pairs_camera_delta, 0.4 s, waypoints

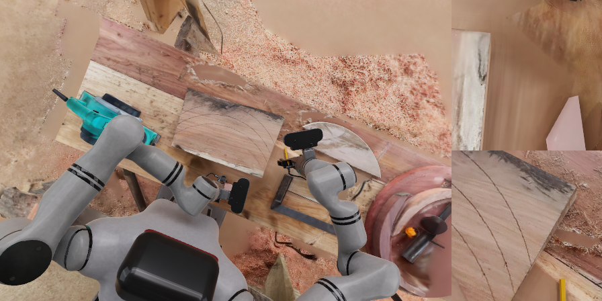R 220 30 844, -1 -9 100, 98 -20 -1, 63. L -14 136 907, 14 11 98, -28 96 -7, 53. Camera 920, 0 9 -100

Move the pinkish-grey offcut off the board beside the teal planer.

R: position x=+0 y=+0 z=+0 grip=+1 | L: position x=+1 y=-1 z=+6 rotation rx=+0.1 ry=+0.0 rz=+0.0 grip=-1
